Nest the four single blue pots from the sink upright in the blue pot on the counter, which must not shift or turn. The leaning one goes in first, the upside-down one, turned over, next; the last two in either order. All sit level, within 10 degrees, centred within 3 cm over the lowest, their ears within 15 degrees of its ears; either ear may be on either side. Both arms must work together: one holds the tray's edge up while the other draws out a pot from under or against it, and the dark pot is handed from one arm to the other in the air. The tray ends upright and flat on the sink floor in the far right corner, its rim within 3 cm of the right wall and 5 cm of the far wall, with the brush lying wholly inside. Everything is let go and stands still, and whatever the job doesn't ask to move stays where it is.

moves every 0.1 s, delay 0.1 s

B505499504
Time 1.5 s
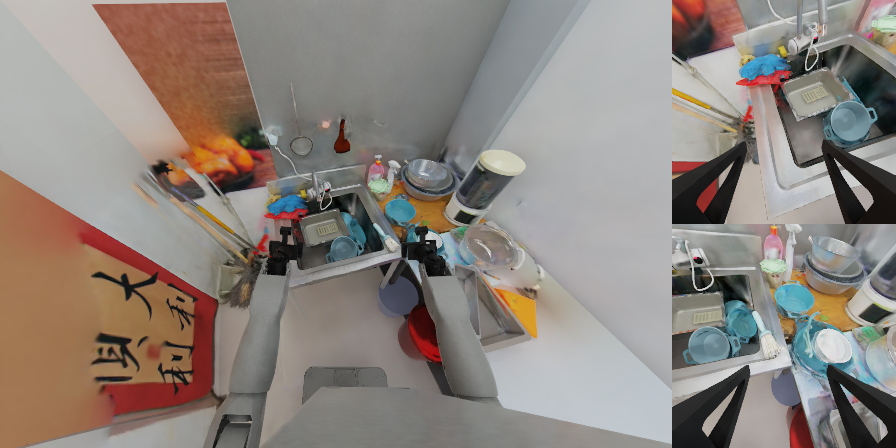C553 R585679358509557581599486499089e576654206 L447682361496560580599511496089e449654209 E500551

R499503499 L501502499 B510498505
R499503499 L501502499 B514497506
R499503499 B518495506
R500502499 B519495507
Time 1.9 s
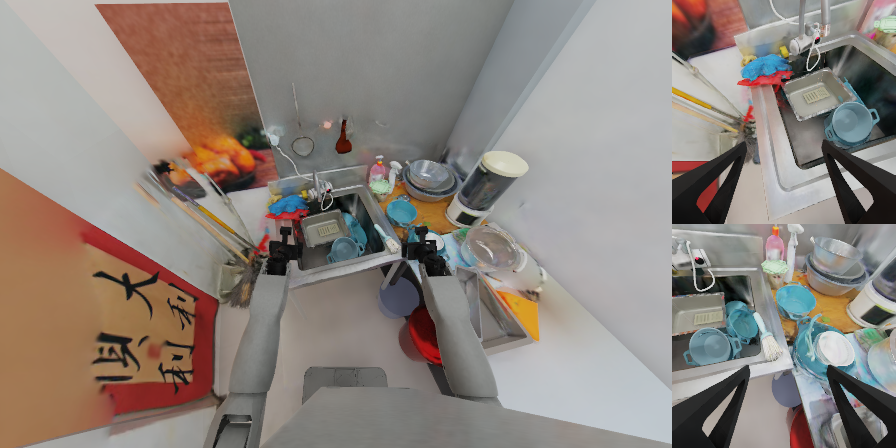C552 R584679363509557581599486498089e574654210 L446681366497560580599511496089e448654213 E500551

B519494507
B519494507
B519494507
B519494506
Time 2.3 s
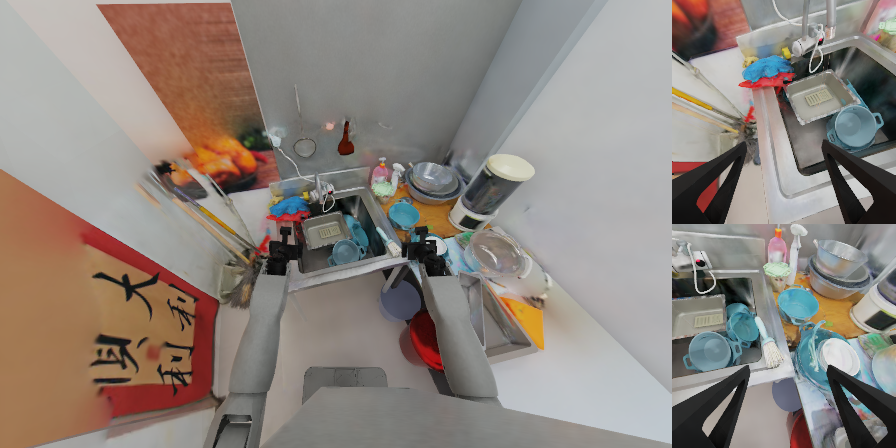C552 R587678363509557581599486499089e577653211 L449681366496560580599511496089e450653213 E500551

B519494506
B519494506
B519494506
B519494507
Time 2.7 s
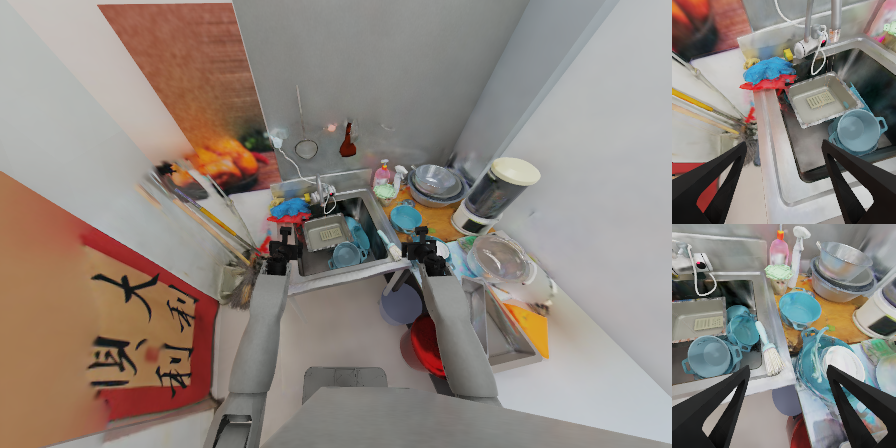C552 R584680364508557581599486499089e575655212 L446682366496560580599511497089e449655214 E500551

B519495507
B519495507
B519495507
B519494506
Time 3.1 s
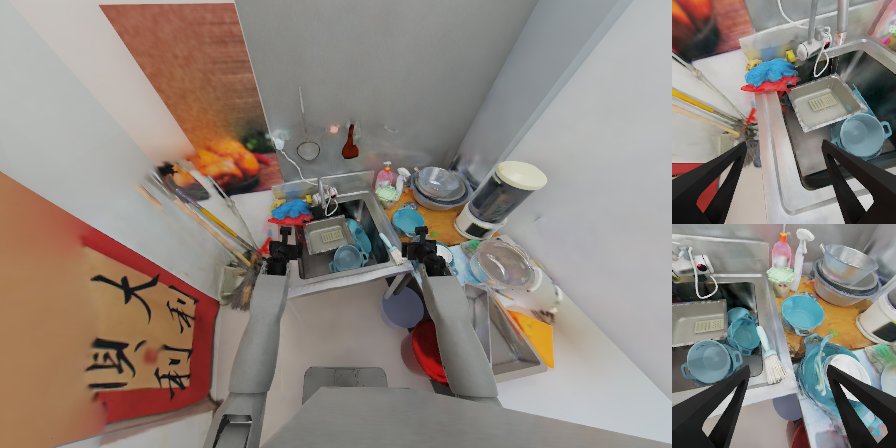C552 R586680362508557581599486500089e578655209 L448682363496560580599511497089e451655211 E500551

B519494506
B519494506
B519494506
B519494507
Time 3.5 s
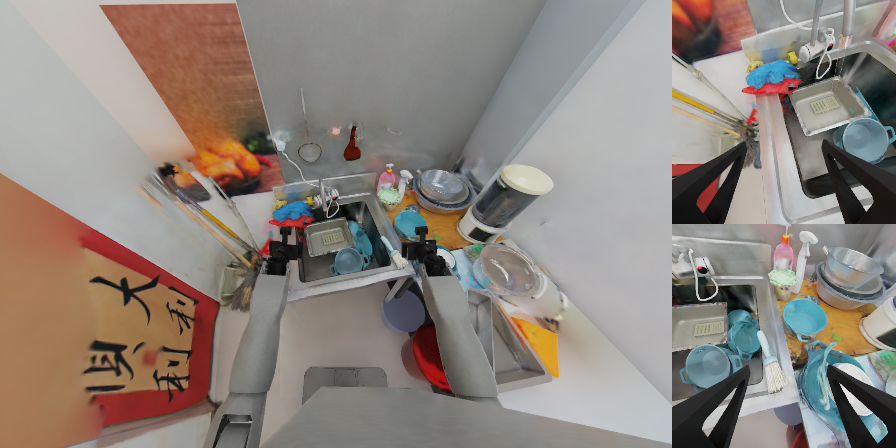C552 R584677359508557581599486500089e577652206 L446680359495560580599511498089e450653207 E500551

B519494507
B519494507
B519494507
B519494506
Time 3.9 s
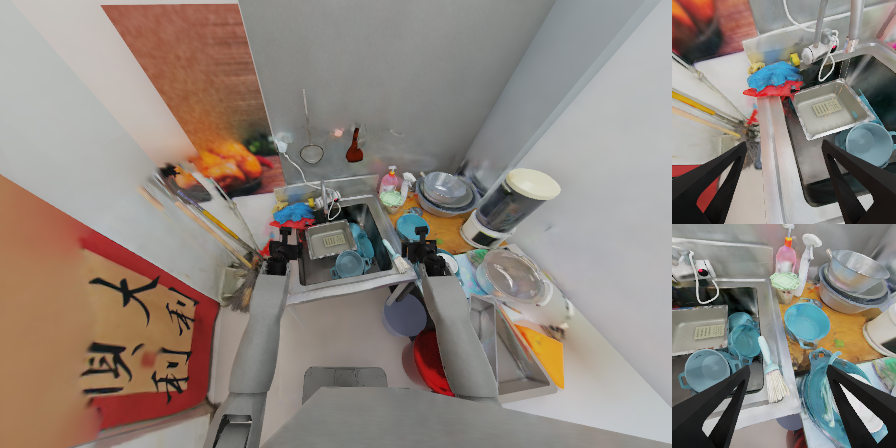C552 R586679361509557581599486499089e577654209 L448682364496560580599511496089e450654211 E500551

B519494506
B519495506
B519495507
B519495507
